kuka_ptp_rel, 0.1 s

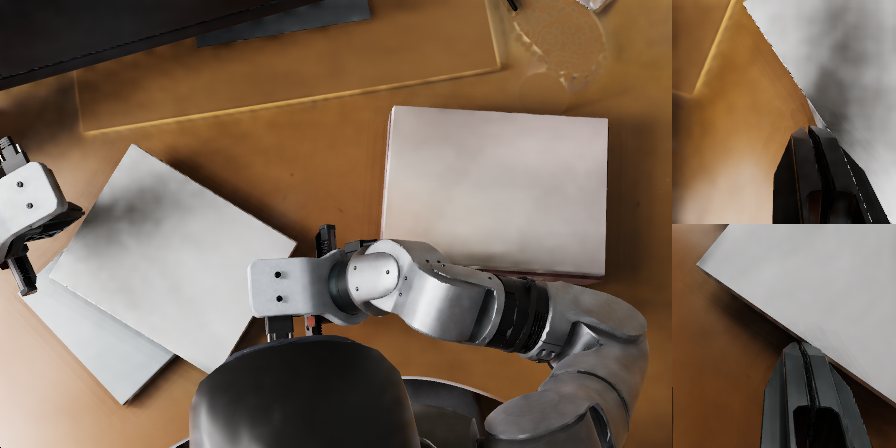R joints -29 -31 48 -37 14 65 32, 159 34 30, 4 67 -74, 100 -8 -3, 0. L joints -25 57 -11 18 -8 7 -76, 276 204 37, 20 -61 -77, -95 -30 -1, 0. Camera 77 -14 965, 16 -3 -99, -17 -99 0

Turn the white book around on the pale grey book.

R: PTP_REL {A1 0.81, A2 0.86, A3 0.99, A4 0.14, A5 -0.64, A6 -0.09, A7 -1.30}
L: PTP_REL {A1 -1.75, A2 -0.54, A3 -1.79, A4 3.00, A5 -0.39, A6 -2.06, A7 0.28}
